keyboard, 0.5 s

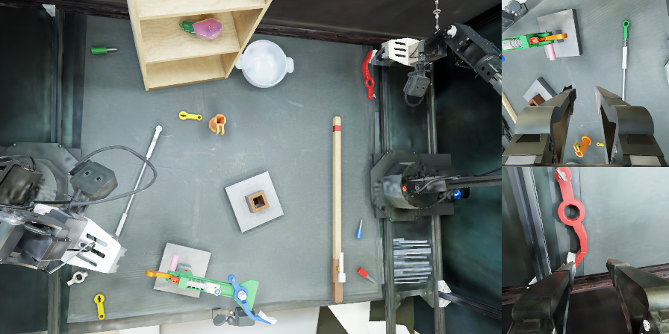R 573 778 353, -17 98 5, -98 -17 -4, 32. L -92 627 -92, 38 91 -16, -83 41 38, 20. Camera 850, 25 96 7, 97 -26 0

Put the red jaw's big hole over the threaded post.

R> f25 w2 L> f1
